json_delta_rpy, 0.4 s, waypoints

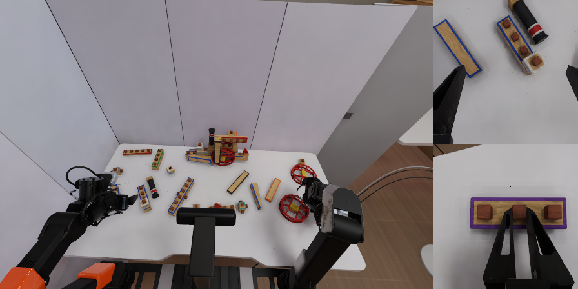R 211 -519 39, -17 -68 -72, -97 26 -1, 13. L 225 327 175, 69 -1 -72, -3 -100 -1, 97. Camera -100 -13 808, 70 -1 -72, 3 -100 4

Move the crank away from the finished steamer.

{"right": {"position": {"x": -1.8, "y": -1.2, "z": -10.0}, "rotation": {"roll": -0.4, "pitch": 0.0, "yaw": -0.1}, "grip": 0.00}, "left": {"position": {"x": 0.1, "y": -0.1, "z": 0.0}}}
